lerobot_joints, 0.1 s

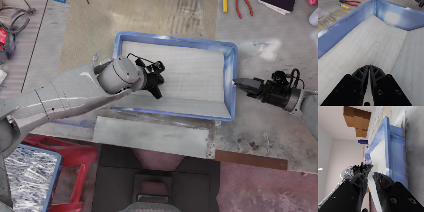R joints -52 -41 12 -42 100 43 70, 424 -231 116, 31 92 -23, -4 -23 -97, 16. L joints 44 -52 -8 -88 -52 35 -1, 436 18 47, 33 -47 -82, -82 -57 0, 0. Camera 150 16 850, 23 0 -97, 10 -99 2
{"right_j1.pos": -51.5, "right_j2.pos": -41.4, "right_j3.pos": 12.4, "right_j4.pos": -41.7, "right_j5.pos": 100.5, "right_j6.pos": 43.0, "right_j7.pos": 69.6, "right_grip.pos": 20, "left_j1.pos": 43.6, "left_j2.pos": -52.4, "left_j3.pos": -7.9, "left_j4.pos": -87.6, "left_j5.pos": -52.4, "left_j6.pos": 34.8, "left_j7.pos": -1.2, "left_grip.pos": 0}

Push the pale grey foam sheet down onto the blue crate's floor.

{"right_j1.pos": -51.3, "right_j2.pos": -40.0, "right_j3.pos": 11.9, "right_j4.pos": -41.4, "right_j5.pos": 99.5, "right_j6.pos": 43.4, "right_j7.pos": 71.5, "right_grip.pos": 20, "left_j1.pos": 43.9, "left_j2.pos": -53.0, "left_j3.pos": -7.4, "left_j4.pos": -86.3, "left_j5.pos": -52.0, "left_j6.pos": 34.0, "left_j7.pos": -1.6, "left_grip.pos": 0}
